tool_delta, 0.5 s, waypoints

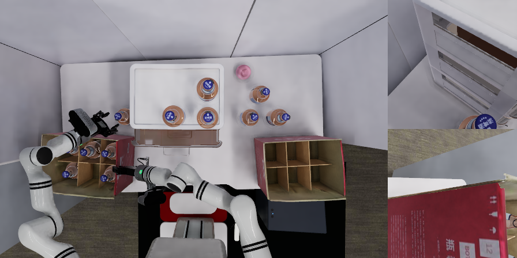R -320 1145 -179, -76 64 0, -64 -76 4, 22. L -352 1150 2, 39 86 32, 65 -1 -76, 53. Camera 1400, -3 100 -2, 100 3 0

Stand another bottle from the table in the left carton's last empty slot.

R500500500500500500478 L501500546500500500501
